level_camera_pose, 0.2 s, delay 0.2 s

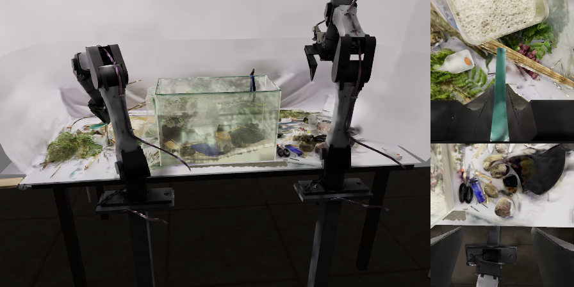R 393 278 1231, -6 88 46, 99 1 11, 87. L -428 456 1267, 27 86 43, 89 -5 -45, 14. Camera 578, 0 40 91, 100 0 0
R598569558494588546599501511087 L393614567527586543589495455014

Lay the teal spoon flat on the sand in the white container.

L397610581520586547594497466000
